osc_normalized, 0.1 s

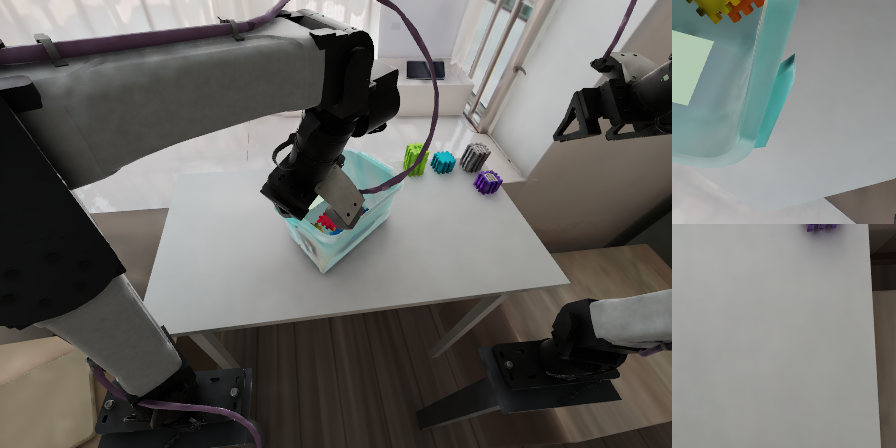R 278 -361 304, 44 0 -90, 0 -100 0, 90. L 242 115 221, 30 23 -93, -81 58 -12, 66. Camera -92 103 560, 62 -10 -78, -10 -99 5

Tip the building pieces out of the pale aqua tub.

[0.000, 0.000, 0.000, 0.000, 0.000, 0.000, -1.00, -0.002, -0.012, -0.008, 0.012, 0.003, -0.022, -0.47]
